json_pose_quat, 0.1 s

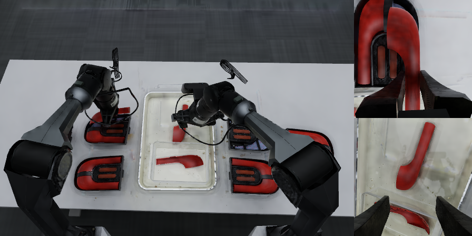R 340 -37 110, 9 26 -96, 19 -95 -25, 64. L 389 221 110, 8 4 -100, 100 -1 8, 20. Camera 1 -2 856, 43 1 -90, 0 -100 -2
{"right": {"position": [0.340, -0.037, 0.110], "rotation": [0.129, -0.986, -0.087, -0.055], "gripper": 0.064}, "left": {"position": [0.389, 0.221, 0.110], "rotation": [0.015, 0.709, 0.704, 0.041], "gripper": 0.020}}

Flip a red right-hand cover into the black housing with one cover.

{"right": {"position": [0.362, -0.031, 0.095], "rotation": [0.085, -0.994, -0.034, -0.055], "gripper": 0.065}, "left": {"position": [0.391, 0.235, 0.090], "rotation": [-0.026, 0.723, 0.689, 0.043], "gripper": 0.000}}
